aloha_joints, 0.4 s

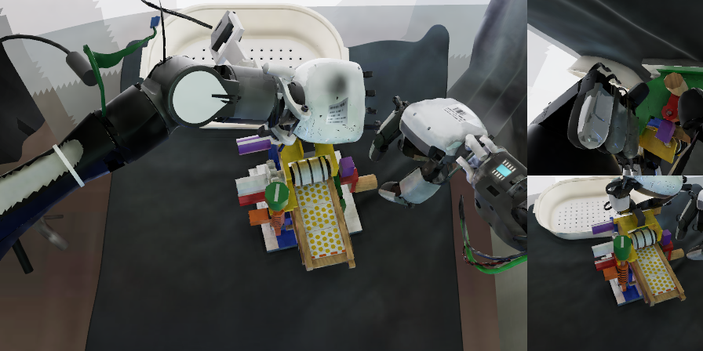R joints -38 -60 71 2 21 -36, 472 -108 65, -20 68 -71, -95 -30 -1, 34, tips 14 104 81, 16 44 86, 20 76 14, 36 76 4, 53 77 -6. L joints 2 -81 77 143 -37 -45, 493 6 152, -22 -5 -97, 29 -96 -1, 0, tips 43 -83 57, 36 -55 59, 22 -65 6, 36 -66 -10, 51 -64 -22. Camera 148 15 843, 36 5 -93, 8 -100 -2
[0.031, -1.409, 1.348, 2.494, -0.650, -0.783, 0.00, 0.043, -0.083, 0.057, 0.036, -0.055, 0.059, 0.022, -0.065, 0.006, 0.036, -0.066, -0.010, 0.051, -0.064, -0.022, -0.661, -1.041, 1.231, 0.042, 0.366, -0.622, 0.37, 0.014, 0.104, 0.081, 0.016, 0.044, 0.086, 0.020, 0.076, 0.014, 0.036, 0.076, 0.004, 0.053, 0.077, -0.006]

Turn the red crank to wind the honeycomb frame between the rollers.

[0.057, -1.411, 1.348, 2.478, -0.627, -0.764, 0.00, 0.043, -0.083, 0.057, 0.036, -0.055, 0.059, 0.022, -0.065, 0.006, 0.036, -0.066, -0.010, 0.051, -0.064, -0.022, -0.687, -1.067, 1.212, 0.167, 0.400, -0.754, 0.43, 0.014, 0.104, 0.081, 0.016, 0.044, 0.086, 0.020, 0.076, 0.014, 0.036, 0.076, 0.004, 0.053, 0.077, -0.006]
